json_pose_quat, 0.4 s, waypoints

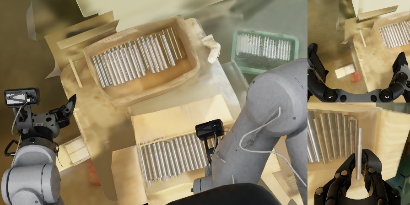R 217 -194 94, 32 -38 -87, 0 -91 40, 10. L 457 233 245, 81 -15 -56, -16 -99 2, 121. Camera 227 28 1170, 16 -4 -99, -26 -97 0
{"right": {"position": [0.217, -0.194, 0.094], "rotation": [0.204, 0.966, 0.031, 0.157], "gripper": 0.010}, "left": {"position": [0.457, 0.233, 0.245], "rotation": [0.049, 0.882, -0.066, 0.465], "gripper": 0.121}}

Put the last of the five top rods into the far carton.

{"right": {"position": [0.300, -0.140, 0.137], "rotation": [0.159, 0.973, 0.039, 0.163], "gripper": 0.000}}
